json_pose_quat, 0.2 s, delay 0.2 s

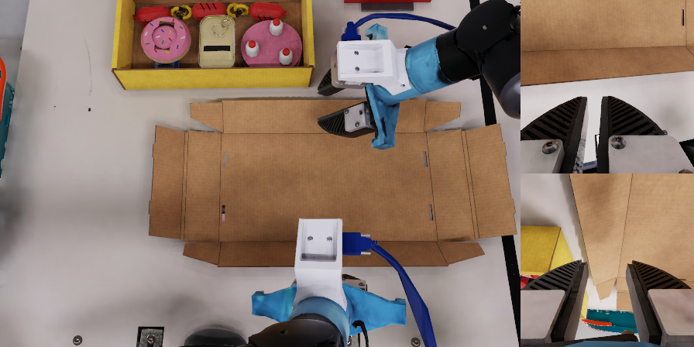R 398 -123 221, 5 61 -79, -100 0 -6, 38. L 143 -119 234, 30 -26 -92, -6 -97 25, 11. Camera 122 -29 834, 27 1 -96, 0 -100 -1
{"right": {"position": [0.398, -0.123, 0.221], "rotation": [0.247, -0.677, 0.661, 0.207], "gripper": 0.038}, "left": {"position": [0.143, -0.119, 0.234], "rotation": [0.131, 0.979, -0.011, 0.156], "gripper": 0.011}}

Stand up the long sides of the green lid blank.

{"right": {"position": [0.402, -0.120, 0.228], "rotation": [0.260, -0.674, 0.660, 0.206], "gripper": 0.030}, "left": {"position": [0.139, -0.116, 0.232], "rotation": [0.119, 0.981, -0.017, 0.155], "gripper": 0.000}}
